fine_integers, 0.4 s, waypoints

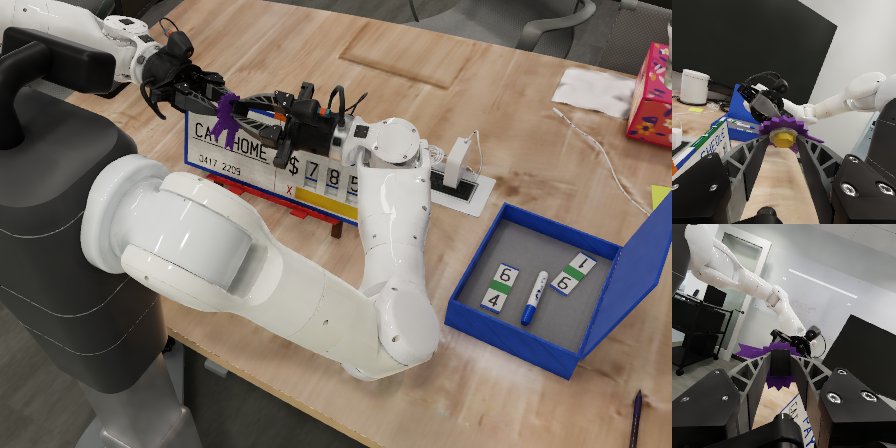R 349 -17 316, -19 98 9, 92 15 37, 23. L 349 20 305, -21 -98 -3, -93 19 31, 33. Camera -346 -552 1009, 59 31 -74, 47 -88 0
34937,-1750,31617,-7842,-14510,-13929,2303,34921,2041,30520,12357,-11072,8041,3306

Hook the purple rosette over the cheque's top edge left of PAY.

34988,-1745,31620,-7853,-14512,-13916,0,34847,2059,30496,12360,-11000,7989,0
